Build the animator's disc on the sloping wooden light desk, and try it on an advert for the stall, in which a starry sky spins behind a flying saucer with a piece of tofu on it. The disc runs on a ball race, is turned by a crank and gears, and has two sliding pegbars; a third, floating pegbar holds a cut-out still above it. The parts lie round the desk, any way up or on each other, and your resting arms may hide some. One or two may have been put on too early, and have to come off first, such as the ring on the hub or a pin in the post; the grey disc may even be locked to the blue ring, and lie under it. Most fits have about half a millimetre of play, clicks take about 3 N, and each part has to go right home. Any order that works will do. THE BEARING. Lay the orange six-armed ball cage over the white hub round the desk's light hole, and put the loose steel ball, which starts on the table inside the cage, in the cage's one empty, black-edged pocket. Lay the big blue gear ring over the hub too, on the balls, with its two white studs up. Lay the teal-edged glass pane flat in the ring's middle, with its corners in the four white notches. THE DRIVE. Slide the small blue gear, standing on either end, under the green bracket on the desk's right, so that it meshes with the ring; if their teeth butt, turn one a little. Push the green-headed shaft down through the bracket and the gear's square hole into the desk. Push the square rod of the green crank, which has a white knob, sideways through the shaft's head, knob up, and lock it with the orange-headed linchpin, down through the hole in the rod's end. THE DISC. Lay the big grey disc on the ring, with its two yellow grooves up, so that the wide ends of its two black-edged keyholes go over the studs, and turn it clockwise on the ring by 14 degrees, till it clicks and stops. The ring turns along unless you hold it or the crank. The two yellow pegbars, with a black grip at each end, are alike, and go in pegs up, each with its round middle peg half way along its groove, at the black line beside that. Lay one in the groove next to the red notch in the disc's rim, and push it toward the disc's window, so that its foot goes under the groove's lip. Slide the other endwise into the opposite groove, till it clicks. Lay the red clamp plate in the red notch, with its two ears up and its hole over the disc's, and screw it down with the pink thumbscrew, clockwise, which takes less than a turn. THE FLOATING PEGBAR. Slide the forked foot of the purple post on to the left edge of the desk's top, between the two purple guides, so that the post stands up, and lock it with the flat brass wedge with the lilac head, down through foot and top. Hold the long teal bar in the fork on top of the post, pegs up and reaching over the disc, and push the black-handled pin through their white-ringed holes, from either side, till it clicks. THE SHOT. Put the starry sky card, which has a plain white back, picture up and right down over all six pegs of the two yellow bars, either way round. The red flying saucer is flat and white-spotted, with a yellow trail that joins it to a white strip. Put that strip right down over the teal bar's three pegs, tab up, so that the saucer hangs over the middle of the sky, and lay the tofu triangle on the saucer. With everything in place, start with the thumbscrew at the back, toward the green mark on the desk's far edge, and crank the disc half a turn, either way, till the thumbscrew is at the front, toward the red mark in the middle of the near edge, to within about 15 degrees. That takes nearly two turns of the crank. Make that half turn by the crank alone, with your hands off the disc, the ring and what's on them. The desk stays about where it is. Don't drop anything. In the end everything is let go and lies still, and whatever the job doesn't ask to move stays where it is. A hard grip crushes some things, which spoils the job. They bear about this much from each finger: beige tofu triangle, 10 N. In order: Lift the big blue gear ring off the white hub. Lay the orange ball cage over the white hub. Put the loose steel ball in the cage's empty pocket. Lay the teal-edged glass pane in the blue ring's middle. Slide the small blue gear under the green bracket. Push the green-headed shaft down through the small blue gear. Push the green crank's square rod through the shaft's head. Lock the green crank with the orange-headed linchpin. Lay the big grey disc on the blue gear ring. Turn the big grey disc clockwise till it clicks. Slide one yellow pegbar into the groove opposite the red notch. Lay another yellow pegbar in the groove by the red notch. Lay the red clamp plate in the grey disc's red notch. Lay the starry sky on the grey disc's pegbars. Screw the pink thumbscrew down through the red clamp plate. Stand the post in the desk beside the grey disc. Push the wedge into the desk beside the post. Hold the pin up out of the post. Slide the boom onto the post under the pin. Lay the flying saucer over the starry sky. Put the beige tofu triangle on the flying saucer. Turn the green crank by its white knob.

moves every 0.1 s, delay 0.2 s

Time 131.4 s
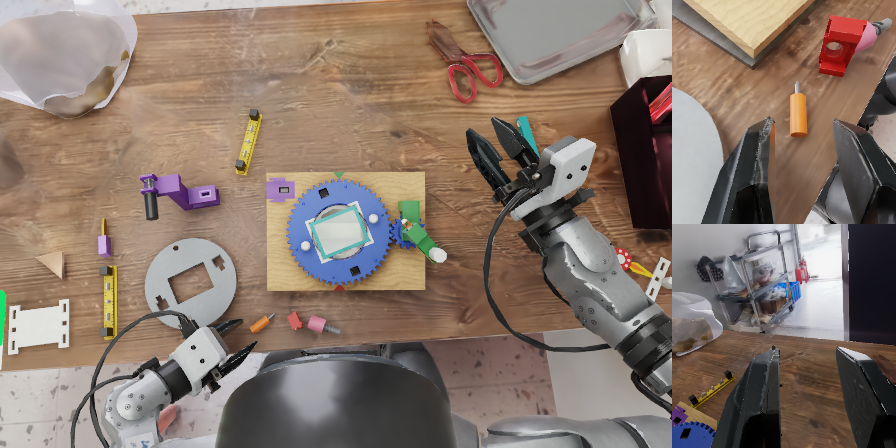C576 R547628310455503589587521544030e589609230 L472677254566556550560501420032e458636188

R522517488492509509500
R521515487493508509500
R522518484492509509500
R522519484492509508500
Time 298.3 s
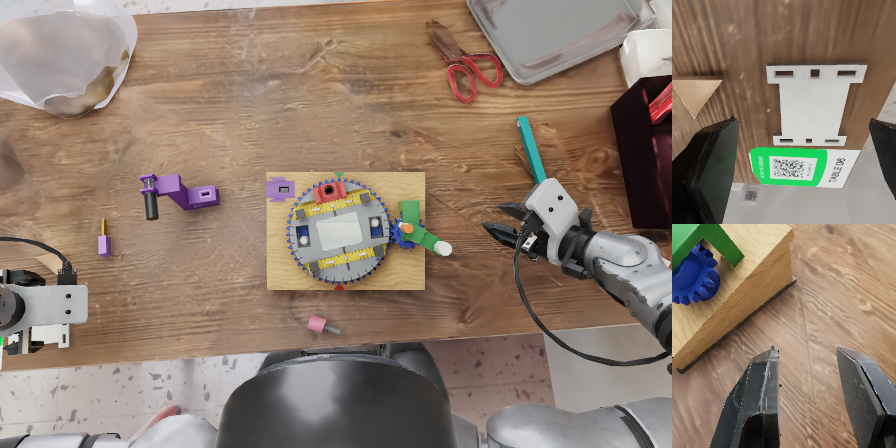C576 R559664293441563551568506573031e588600238 L397672260482598501510503401073e426597229

L493508488497498502500
L493508488497497501500
L493508488497497501500
L493508488497497501500e499507497
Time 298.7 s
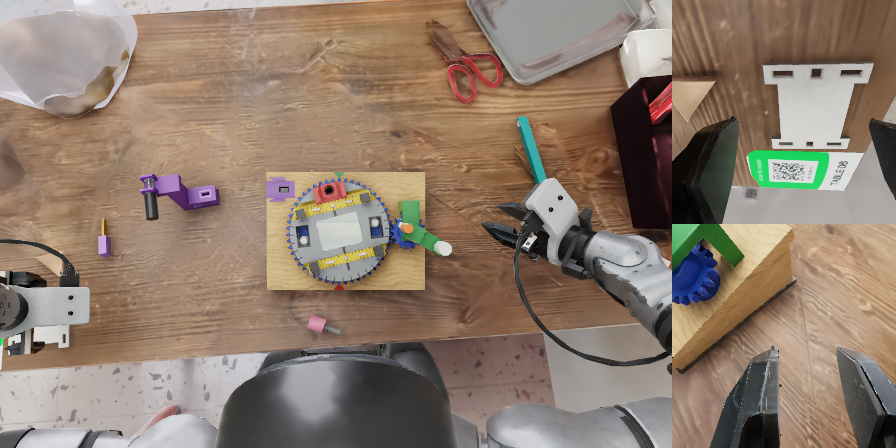C576 R559664293441563551568506573031e588600238 L397675259481598500509502400073e426598230

L494506488497498501500e499506496
L495501495
L494497500
L494499492498499502500
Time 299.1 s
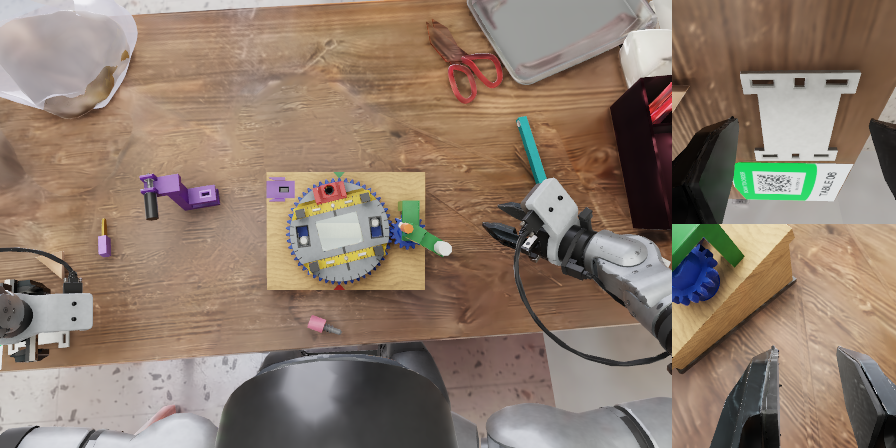C576 R559664293441563551568506573031e588600238 L397677258482598500511501401073e426600230

L493500490498499502500
L493501489497499502500
L494501491498499502500
L495500493
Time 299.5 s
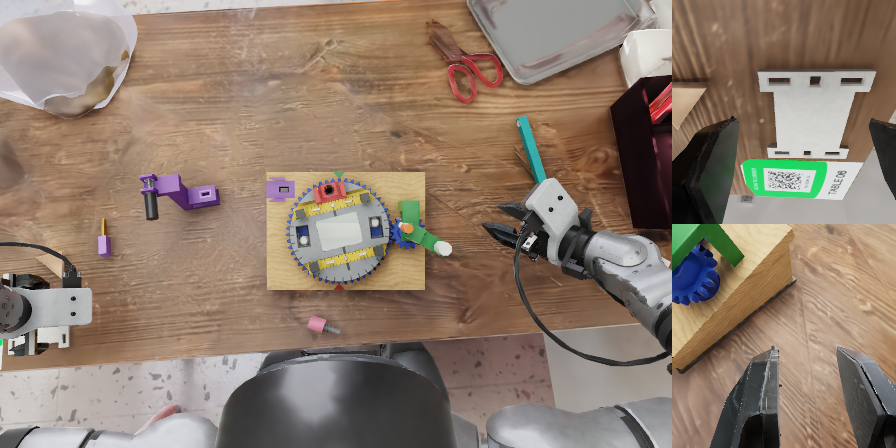C576 R559664293441563551568506573031e588600238 L396677258482598499511501401073e426600230

L498500496
L500500498
hold
hold
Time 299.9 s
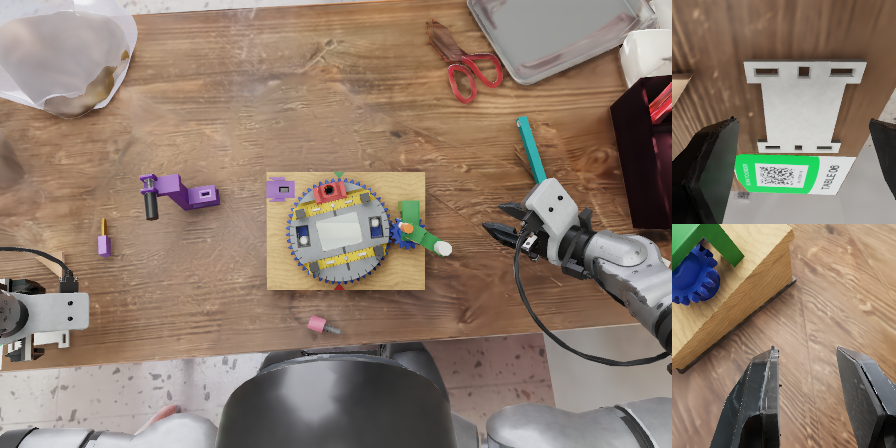C576 R559664293441563551568506573031e588600238 L395677257481598498511500401073e426600230

hold
hold
L498506499
L497510499
L497509500
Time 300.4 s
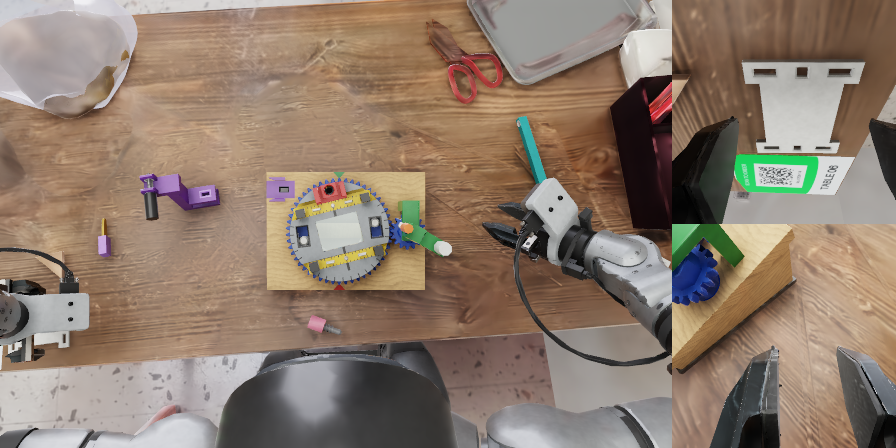C576 R559664293441563551568506573031e588600238 L395677256480598498511500401073e426600230

L499508501
L500508501
L501508501
L501507502
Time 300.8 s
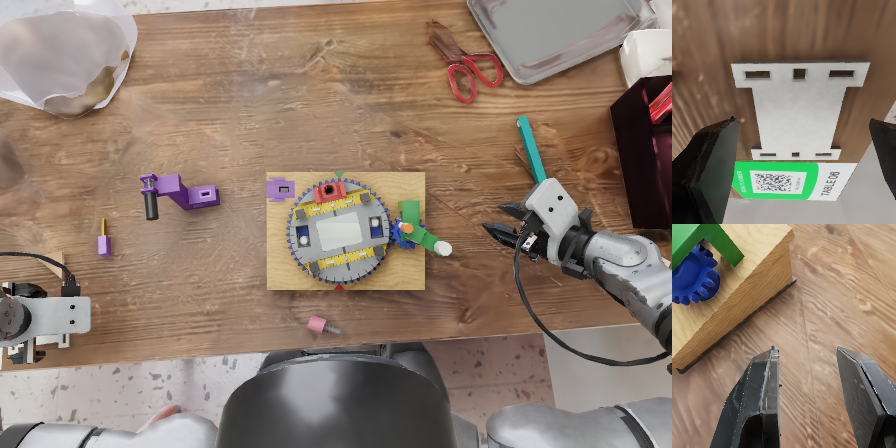C576 R559664293441563551568506573031e588600238 L394680256479598497511500401073e426602231

L501505501
L501505501
L501505501
L501507502
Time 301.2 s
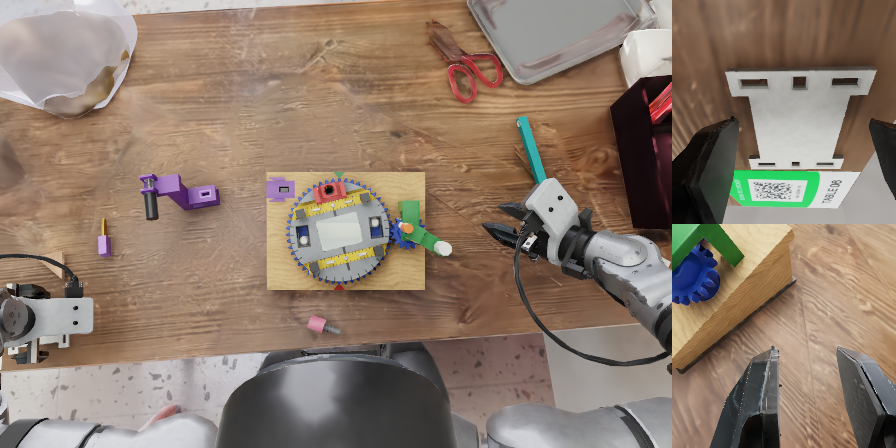C576 R559664293441563551568506573031e588600238 L394682256479598498511500401073e426604232

L501505502
L501502501
hold
L502501501
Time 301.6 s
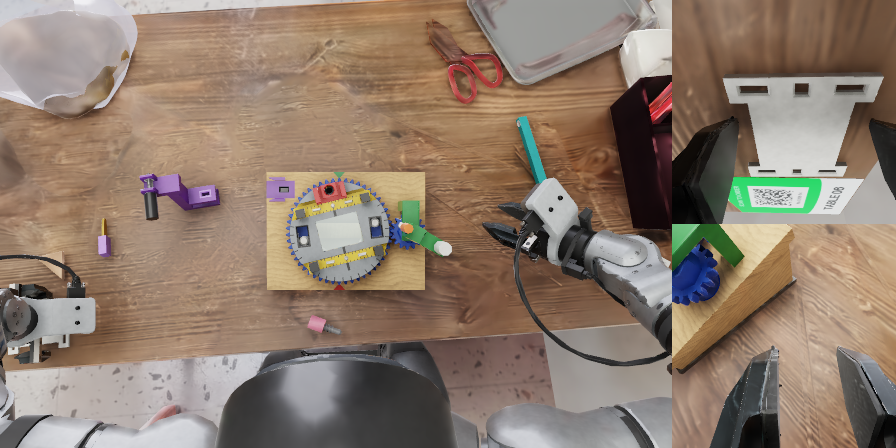C576 R559664293441563551568506573031e588600238 L393683256479598498511500401073e426605233

L502501501
L502501501
hold
hold
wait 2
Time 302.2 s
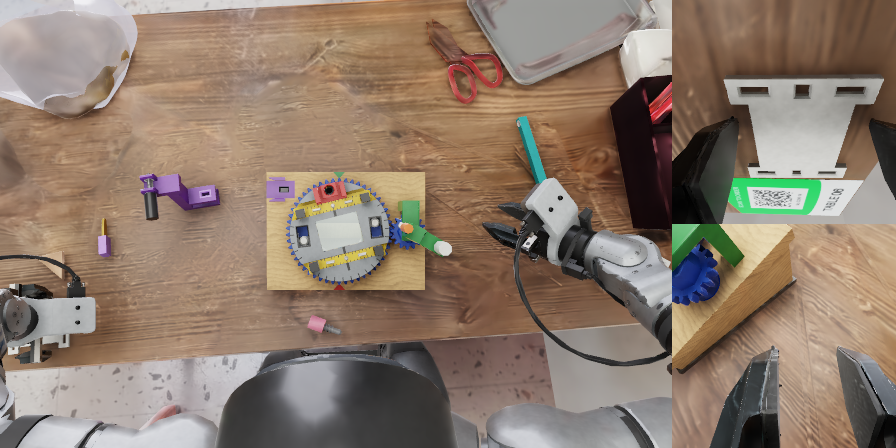C576 R559664293441563551568506573031e588600238 L394684256480598498511500401073e426605233

L501500500499500500460
L501500500499500500460
L500501500500500500460
L500501500500500500460
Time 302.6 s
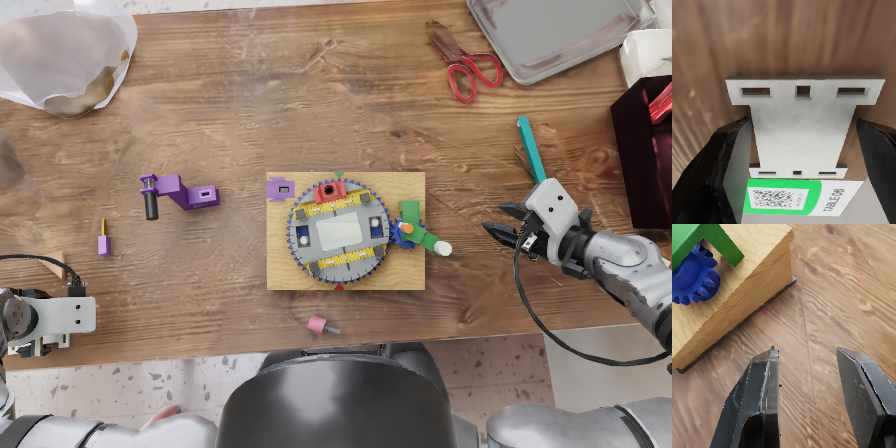C576 R559664293441563551568506573031e588600238 L394684256480598498511500401053e426605233

L500500500500500500460
L500500499500500500460
hold
hold
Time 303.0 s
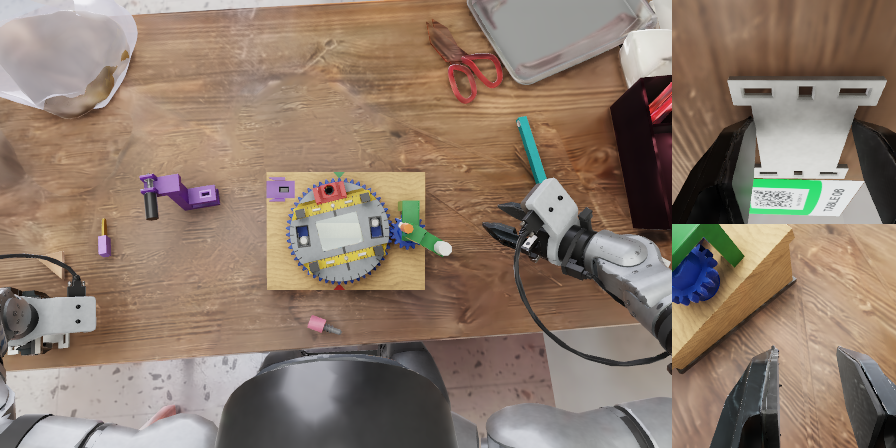C576 R559664293441563551568506573031e588600238 L394684256480598498512500401053e426604232

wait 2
L503488501501502499490
L507476501502504499490
R494497503504498496500 L518471506505511496490
R488494506508495491500 L525474509508516495490
R487494509512491487500 L532479511511519492490
R490495511514490485500 L535481513512520491490
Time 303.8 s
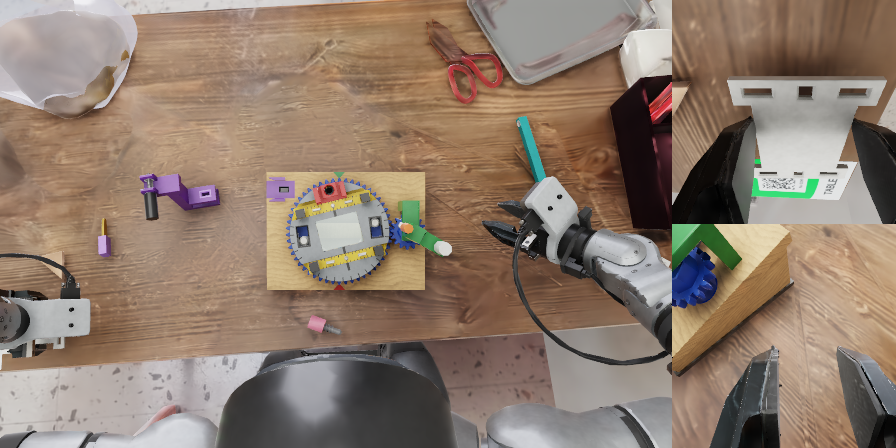C576 R558663295443563553568500574031e588600238 L398675257484599505503505400053e426597227

R493496514516490485540 L535483514513520491490
R491495514517489486540 L535483514514519491490
R491493515518489487528 L534484513514518490490
R490490516519489488510 L534484513514518490490
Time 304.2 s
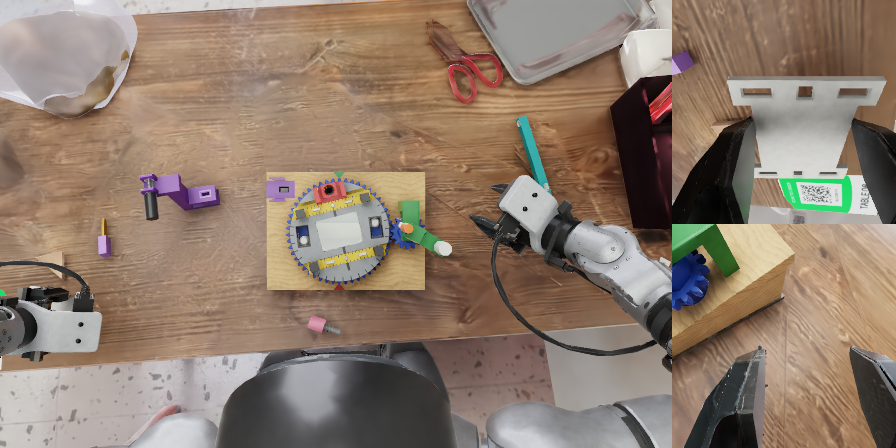C576 R555662299447563557557476579064e588600239 L410669260497598521483521404053e427591222

R488488516519488489500 L534484513514518490490
R487487515520488490500 L534484512515517490490
R486486514520488491500 L534484512515517489490
R485485513520488491500 L534484511515516489490
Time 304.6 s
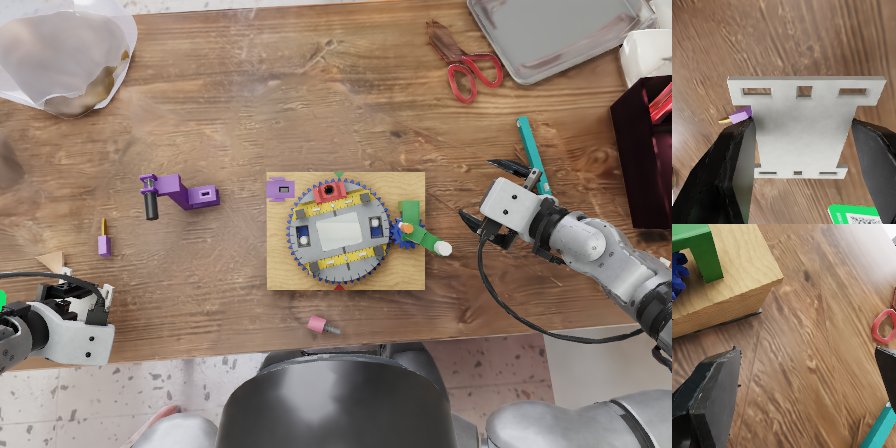C576 R551658305447556563542452577074e587601241 L421664264515592536469539414053e428589219

R484483512521487492500 L533485509515515488490
R482483510521487493500 L533486509515515488490
R481482509521486494500 L534486509515515488490
R480481507520486494500 L535486509515514488490
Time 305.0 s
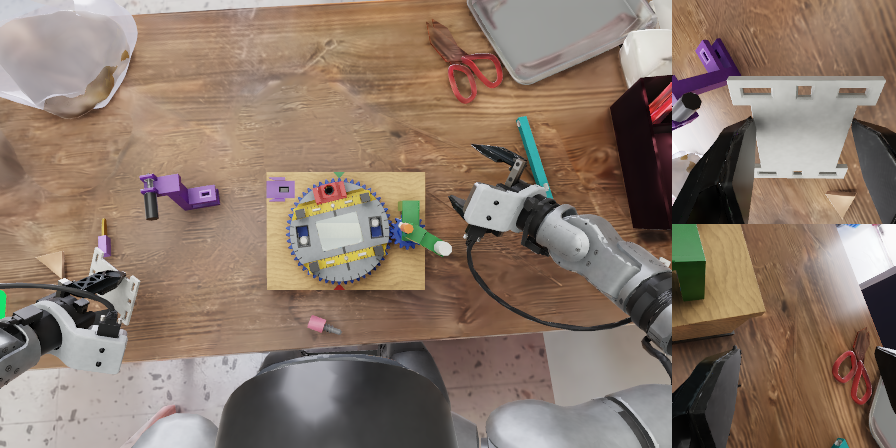C576 R546654309443546568526432568074e586603243 L433659267535580548462559429053e428588218

R479481505520486495500 L535486508515514488490
R479481503520486496500e498510502 L535486509516514488490
R477481500520485497500e498511502 L535486509516513488490
R478479499521484497500 L536486509516513487490
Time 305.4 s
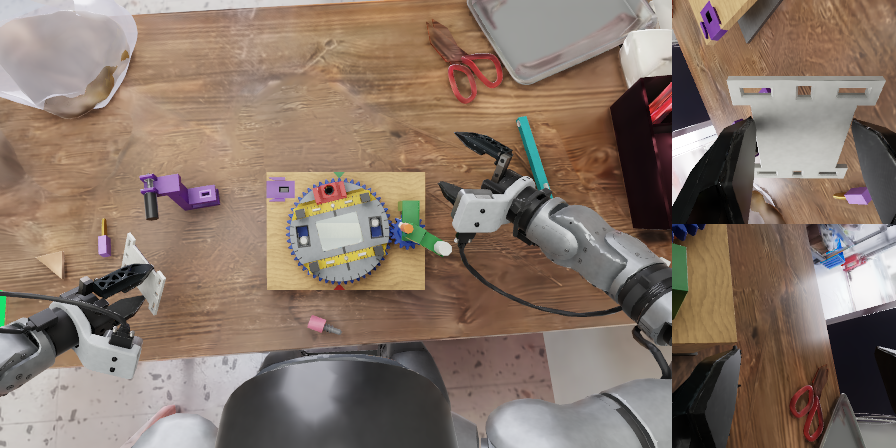C576 R540649311434534567512417554074e586605244 L444654270554564554462576448053e428590219

R478479496521484498500 L536486509516512487490
R477481493520483498500 L537485509517512487490
R477482491519483499500 L537484509518512487490
R477483489518483499500 L537484509518512487490
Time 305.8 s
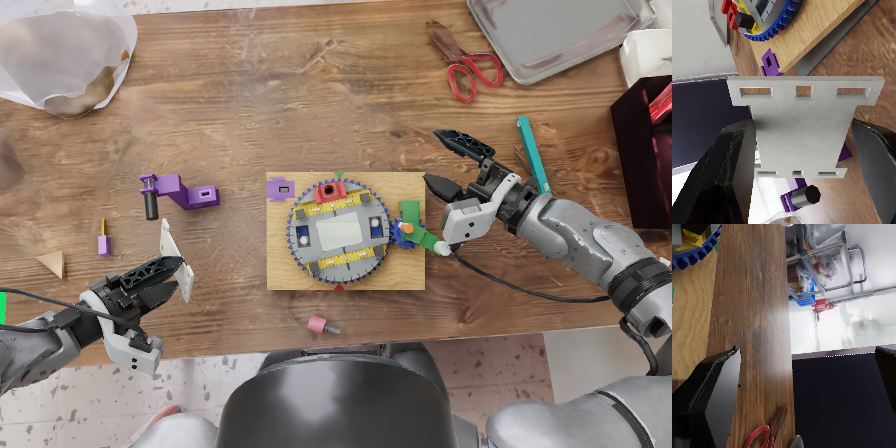C576 R532643310423521561501406534074e585608246 L456650273570544556469590468053e427592223

R478486486517483499500 L538484509518511487490
R478488484517482499500 L538484509518511487490
R479490483516482499500 L540483509518510488490
R481493481516482499500 L540482509518510488490
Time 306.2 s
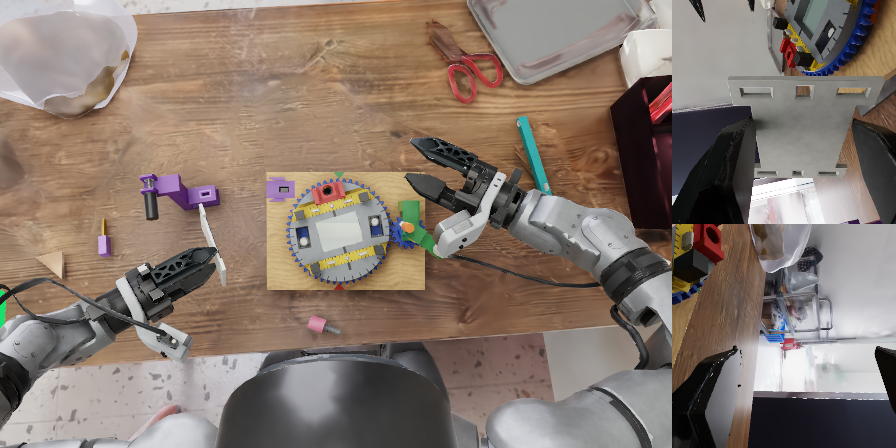C576 R524636305412509546497401514074e583609248 L469645277583520553482598491053e426597228

R489496488510488498500 L527485506513507492490e500516507
R489499487510488498500 L527485506513506492490e501518506
R488500483511486497500 L532480510517507491490
R485502478513482497500 L537476513519508491490
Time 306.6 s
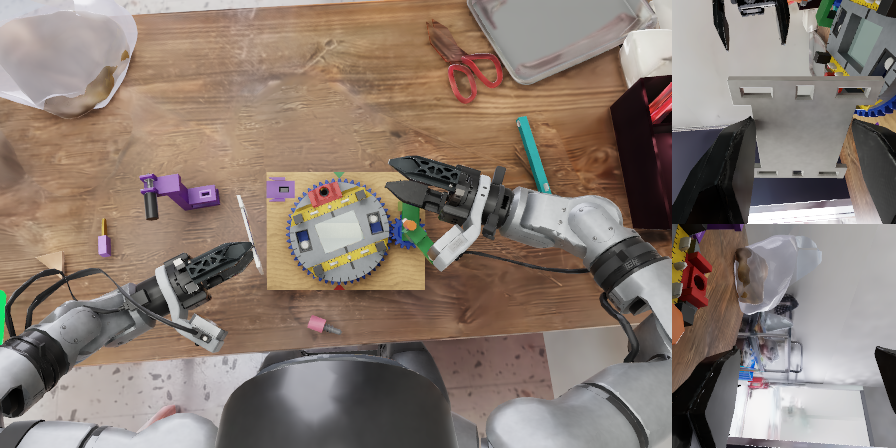C576 R518633299405502530497400498074e582611250 L480643278588505547493600503053e426604233

R485505476513481496500 L531481509515506493490
R486507478510483496500 L525483507511504495490
R488511481509486495500 L524485506508503497490
R485513486506490495500 L516487503506503498490
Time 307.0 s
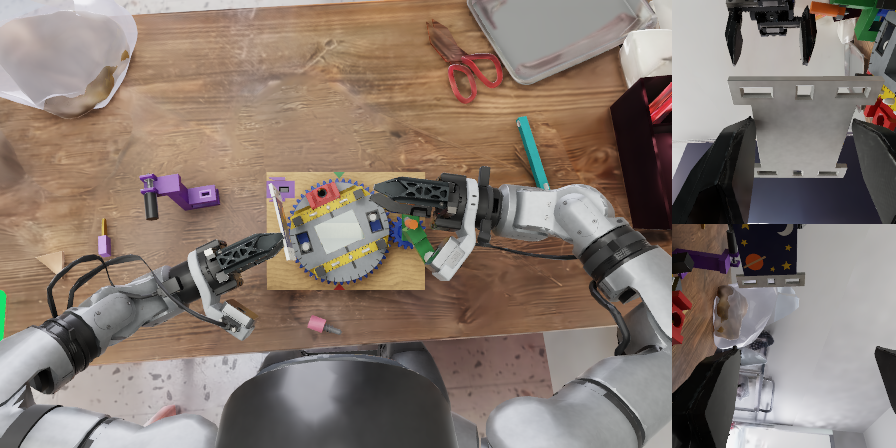C576 R512629291400496508502402482074e580611253 L490638282591489541503598520053e428609237

R483515491504494494500 L510489502504502498490
R484516496503497494500 L505491501504502499490
R486517497502499494500e494512502 L505492500503501499490
R489517499501500494500e495511501 L505492500503501498490
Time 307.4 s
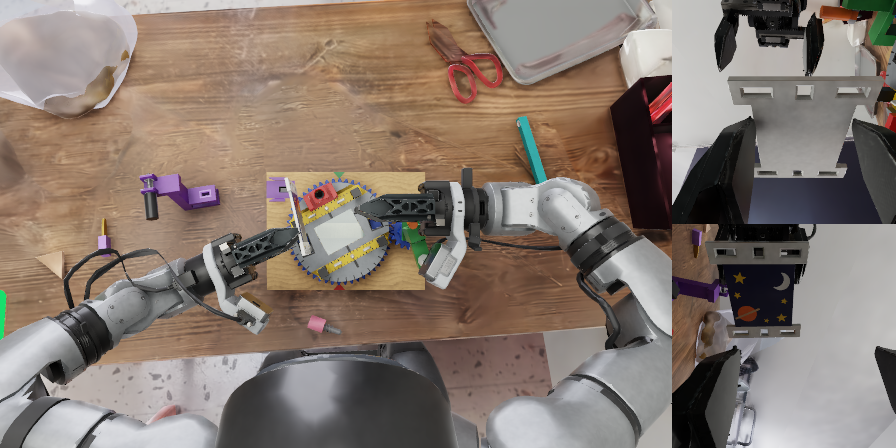C576 R507628287400495497506403477074e578612255 L493637283591488540503598522053e428611238

R492517502501502493500 L505492500503501498490
R493518502501502493500 L503494500
R494518502501502493500 L502496500
R494518502500502493500 L501497500
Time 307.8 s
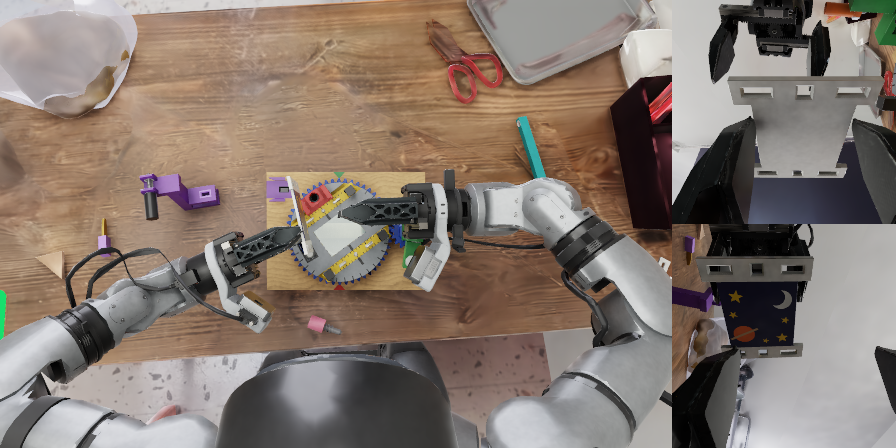C576 R503628286400494495507403476074e577615256 L494636283591486539504597524053e428611238

R494518502500502493500
R494518502499503493500
R495517502499503494500
R497517501499502494500
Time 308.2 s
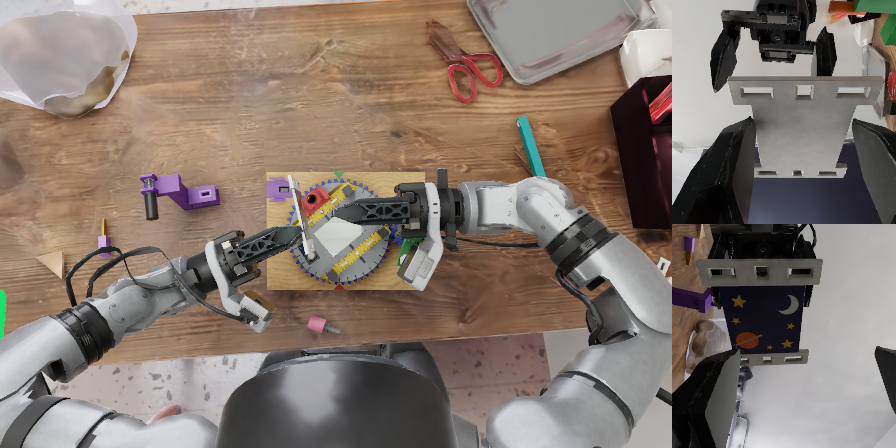C576 R501628286400495495506403475074e576615256 L495635283591486539505597524053e428611239

R499517501499502494500
R500518500499502494500
R500517500499502494500
R500518500499502494500
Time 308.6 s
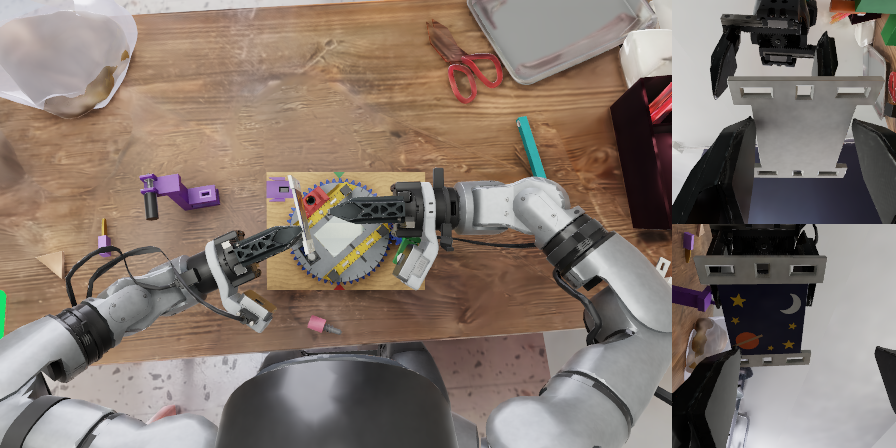C576 R501628287400495496506403475074e575615257 L495635283591486539505597524053e428611239

R500518500499501494500
R500518500499501494500
R500518500499501493500
R501518499499501493500
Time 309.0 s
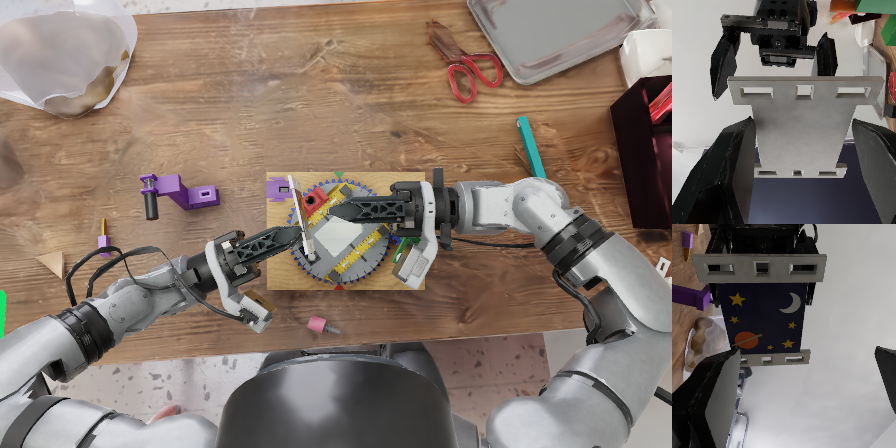C576 R501627287400494496507403475074e575615257 L495635283591486539505597524053e428611239

R501519499499501493500
R501513499499502493500 L500495500
R501507500499502493500 L500489500
R501502499499501494500 L500486500
R501495499499501496500 L500485501
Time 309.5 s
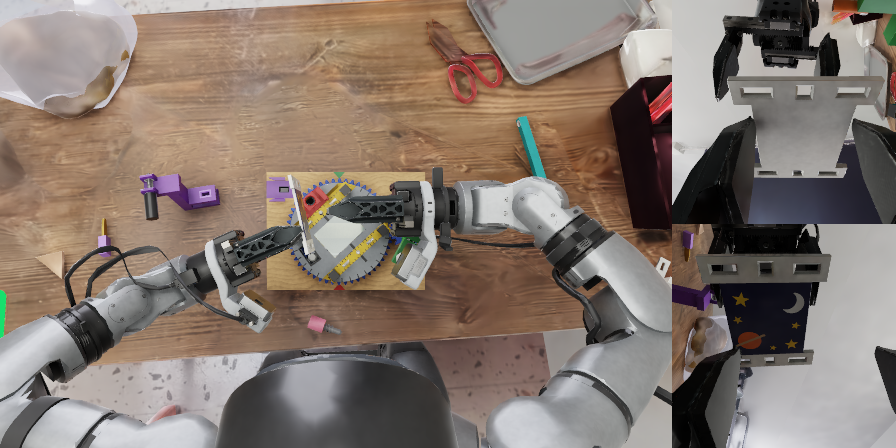C576 R500628287400497497504403475074e576615257 L495633282592486538505597526053e428610238

R500489500 L500485501
R499483500 L500485501
R497477499 L500484501
R498477499 L500484501
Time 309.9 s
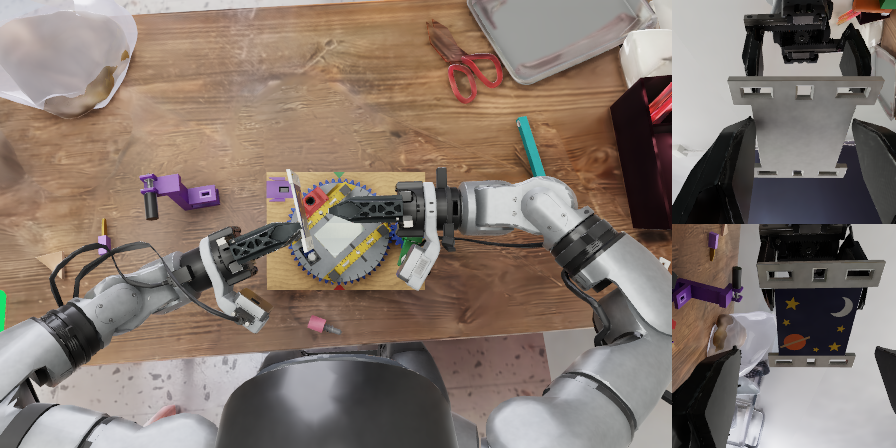C576 R501628288400504499496403476074e577613256 L495628282592486537505596526053e427606237

R498482498 L500490501
R498488498 L500496501
R498492498
R498493499 L499500502
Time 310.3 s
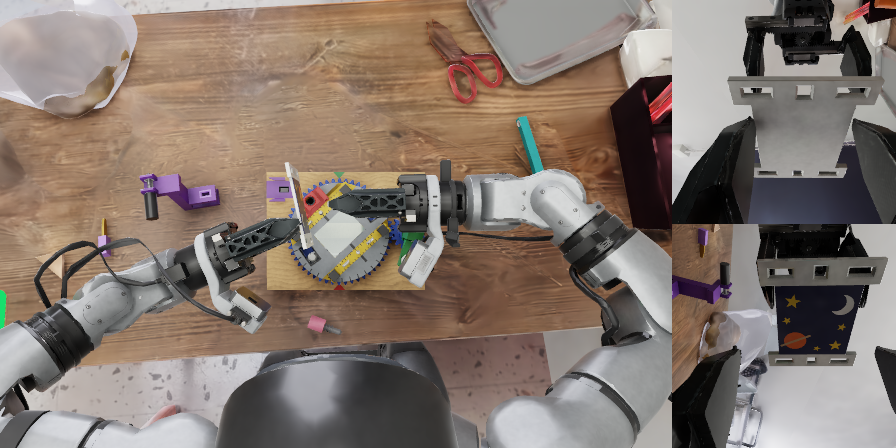C576 R501624287400504499496403476074e578611256 L495624282592485537505597526053e427604236

R498493499 L499500503
R498494499 L499500503
R499497500 L499501502
hold
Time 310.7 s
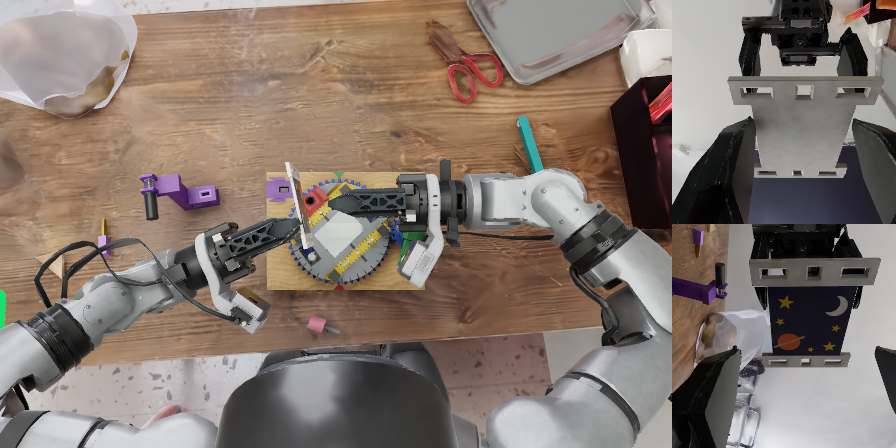C576 R501623287400503498498403476074e578611256 L495624282591485538505597525053e427604236

hold
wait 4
R496500500500494499491
R493500501499489497491
R494504501498488495495
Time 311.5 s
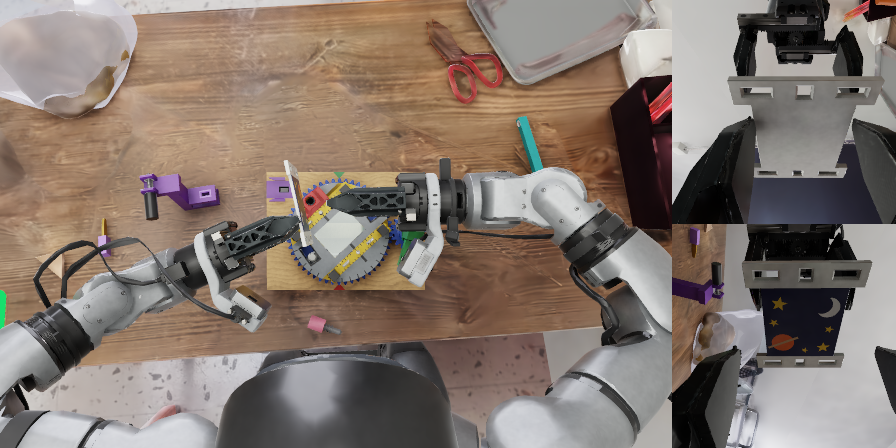C576 R500621287400501496500403475070e576610258 L495624283591486538505597525053e427604236

R497508501497489494500
R496508500498492495500
R495507500498494496500
R496506500499496497500
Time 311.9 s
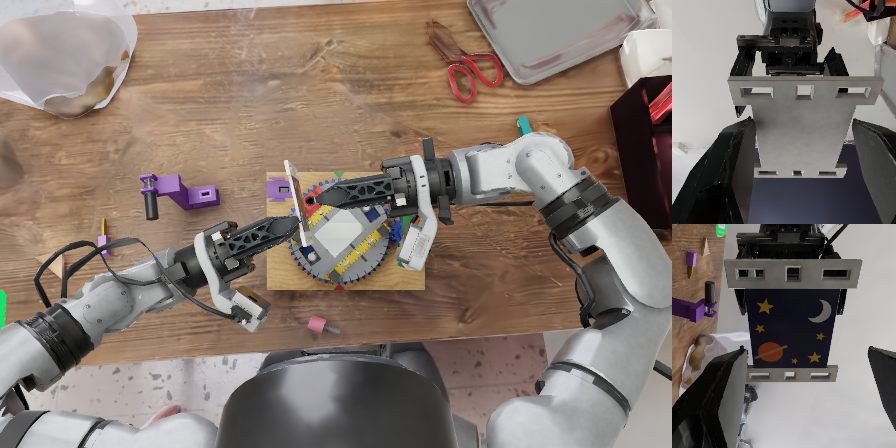C576 R497621288402505482500403476066e571609264 L495624283591486538505597525053e427604236

R496505499499498498500
R496505499
R494505498
R492503498
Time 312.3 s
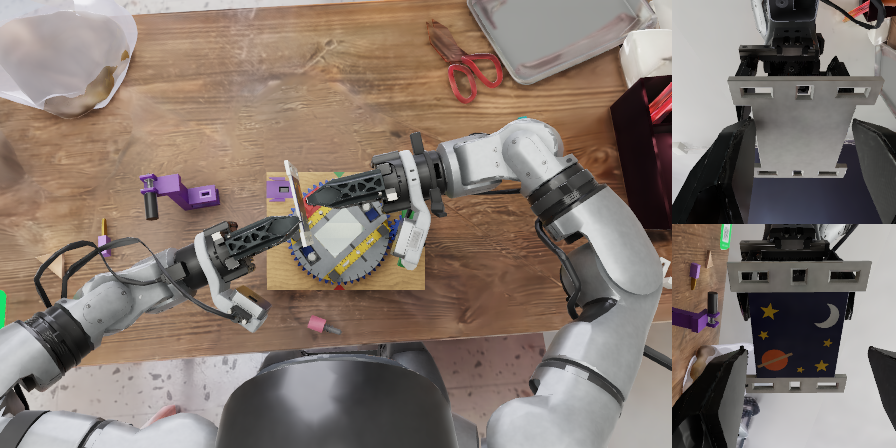C576 R495622288403507479498403476066e568609266 L495624283591486538505597525053e427604236

R494502498
R497502499
hold
R500502499
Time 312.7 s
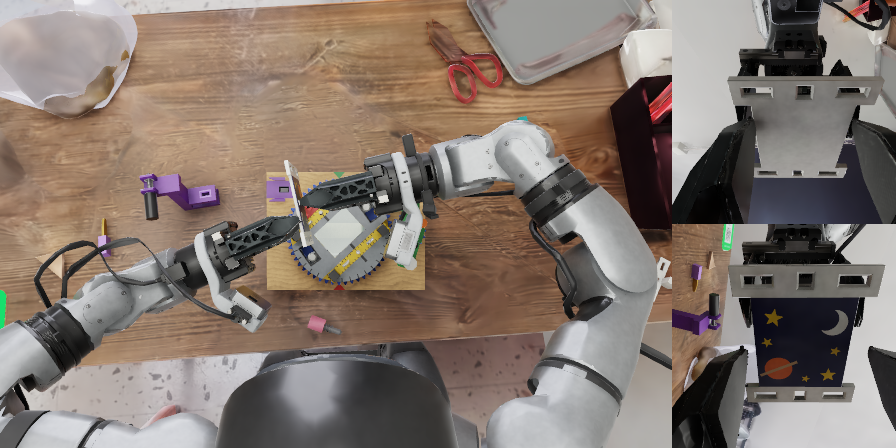C576 R493622287403507479498403476066e567609266 L495624283591486538505597525053e427604236

hold
hold
hold
hold
hold
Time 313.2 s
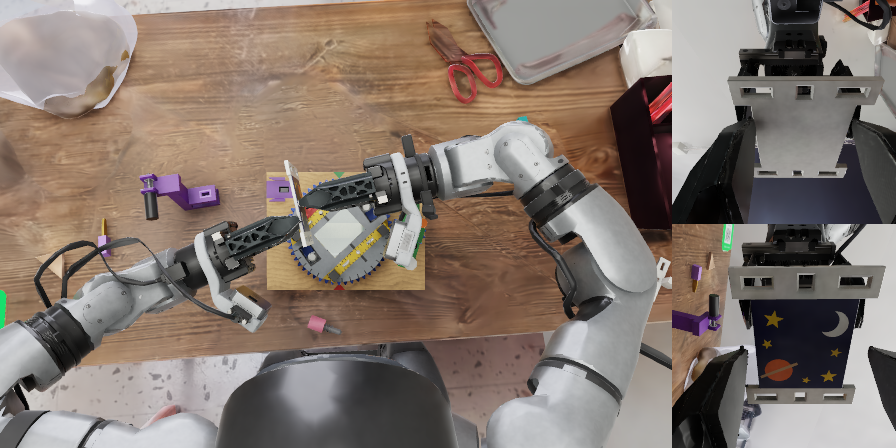C576 R493622287403507479498403477066e567610266 L495624283591486538505597525053e427604236

R499501500
R497501499
R496501499
R496501499
R497501500
hold
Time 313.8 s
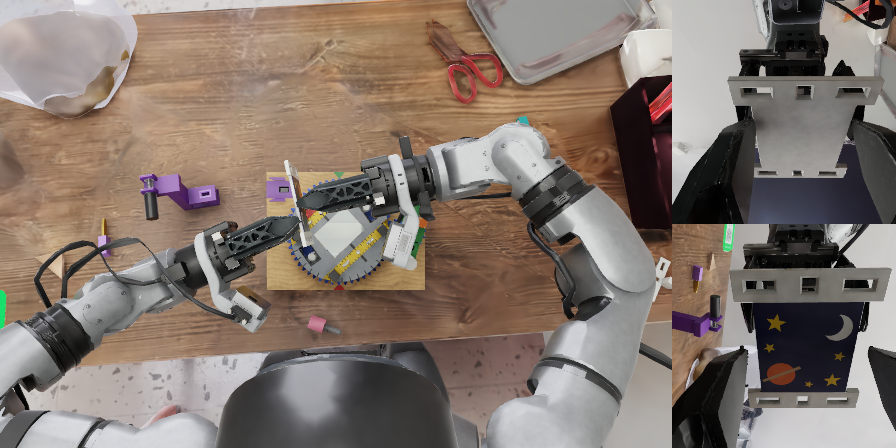C576 R492623287403507479498403477066e567610266 L495624283591486538505597525054e427604236

hold
hold
hold
R500500500500500499460
R500500500500500499460
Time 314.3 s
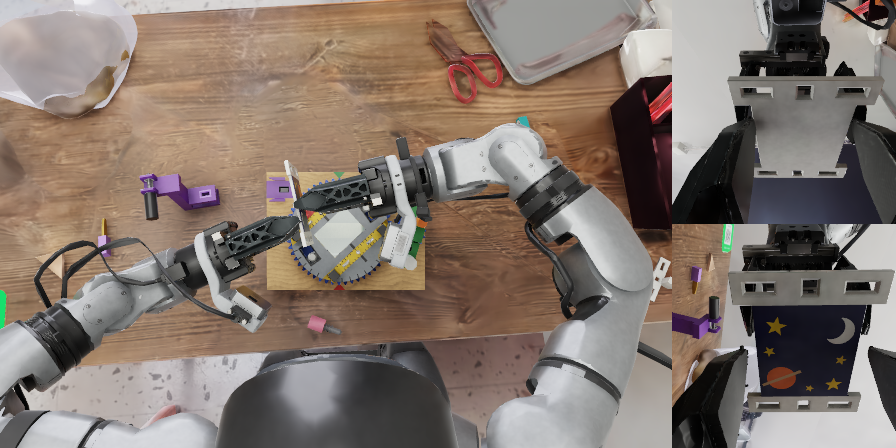C576 R492623287403507479498403477066e566610266 L495624283591486538505597525054e427604236

R500500500500500500460
R500500500501500500460
R500500500501500500460
hold
